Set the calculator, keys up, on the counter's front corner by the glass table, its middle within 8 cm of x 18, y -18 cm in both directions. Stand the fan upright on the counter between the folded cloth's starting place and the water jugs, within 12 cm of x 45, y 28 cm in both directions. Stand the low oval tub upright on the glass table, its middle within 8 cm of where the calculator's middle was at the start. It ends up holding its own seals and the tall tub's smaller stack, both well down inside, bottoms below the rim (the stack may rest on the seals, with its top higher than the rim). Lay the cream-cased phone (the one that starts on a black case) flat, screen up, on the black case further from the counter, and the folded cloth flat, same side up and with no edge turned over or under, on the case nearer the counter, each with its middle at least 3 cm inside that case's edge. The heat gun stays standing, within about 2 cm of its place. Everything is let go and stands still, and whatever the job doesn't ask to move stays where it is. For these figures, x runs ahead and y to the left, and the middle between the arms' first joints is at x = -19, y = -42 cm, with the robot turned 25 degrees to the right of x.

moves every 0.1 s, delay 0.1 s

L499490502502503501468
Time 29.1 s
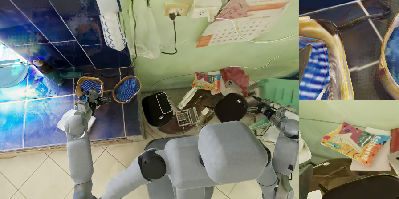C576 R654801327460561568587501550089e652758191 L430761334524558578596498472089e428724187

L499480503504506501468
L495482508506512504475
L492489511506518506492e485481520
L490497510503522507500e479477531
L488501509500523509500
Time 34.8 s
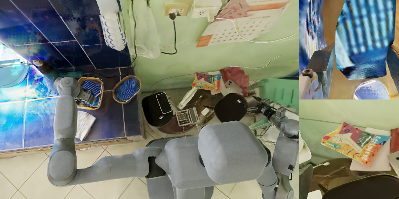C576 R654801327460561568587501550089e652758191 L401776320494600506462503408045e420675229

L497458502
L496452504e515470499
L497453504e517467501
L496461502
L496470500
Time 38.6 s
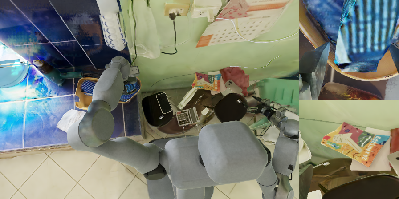C576 R654801327460561568587501550089e652758191 L456768335491600502527504404058e450642260

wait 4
L500491499
L499481499499500500500
L499469501500500500523
L498462504501499501523
L516471506505498498517
L535483508508498494505
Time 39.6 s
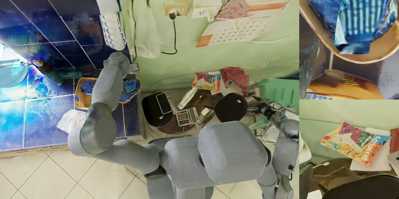C576 R654801327460561568587501550089e652758191 L457757334491600501528504404078e452639256

L553502505509498490500
L560515505510496488500e494503494
L562527500509496488500e494505502
L559531498507496489500
L558537495505495488500
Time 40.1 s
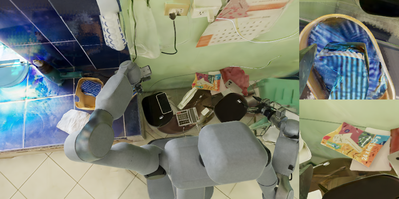C576 R654801327460561568587501550089e652758191 L483761338509598519537514408080e450640253

L556539495505495487500
L555542493504495487500e497514531
L555544492504494488500e502515538
L550546491503494489500
L552547489502494488500
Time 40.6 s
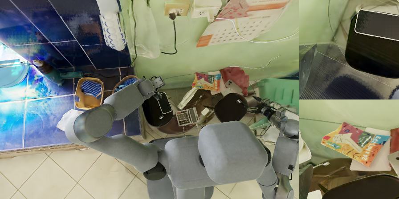C576 R654801327460561568587501550089e652758191 L510781338526591531551514415080e446650267

L551547490502493489500
L551547489502493489500
L551547489501493489500e506557554
L550548488501493489500e510564553
L551547491501493490500
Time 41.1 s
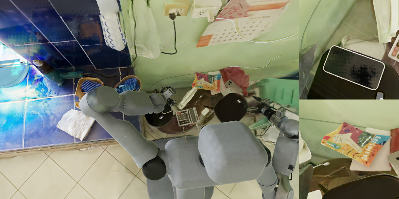C576 R654801327460561568587501550089e652758191 L534804335539583541564508424080e448672292

L550547492501492491500
L546542495502492492500
L540538496501494493500e523565525
L530529501501496495500e515550514
L521521505501496497500
